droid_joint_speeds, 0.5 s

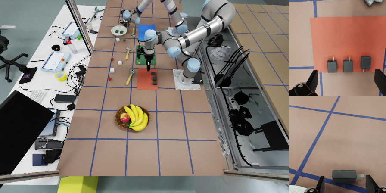R joints 85 -50 98 -160 -131 61, 688 -480 54, 20 -68 -71, -96 -28 0, 68. L joints -68 -77 -122 -72 90 22, 394 393 201, 0 0 -100, 1 -100 0, 89. Camera 438 1133 1019, -2 -48 -88, -100 -1 3

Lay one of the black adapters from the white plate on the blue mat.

[-0.01, 0.02, 0.00, -0.03, 0.00, -0.01, 0.65, 0.00, 0.00, 0.00, 0.00, 0.00, 0.00, 0.00]
